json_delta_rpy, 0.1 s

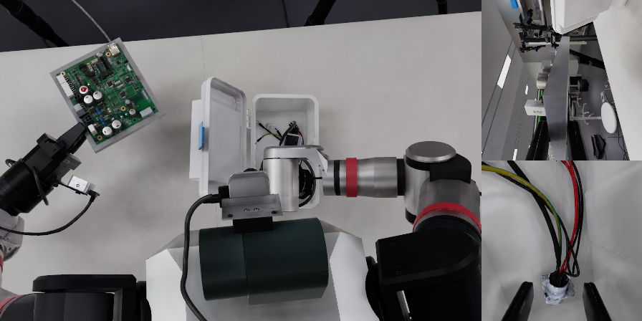R 199 -105 43, 6 -15 -99, -28 -95 13, 50. L 329 311 211, 64 -77 -1, 0 1 -100, 16. Camera 85 14 1212, 15 -1 -99, -10 -100 0

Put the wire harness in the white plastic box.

{"right": {"position": {"x": -0.2, "y": 0.6, "z": 0.0}, "grip": 0.60}, "left": {"grip": 0.00}}
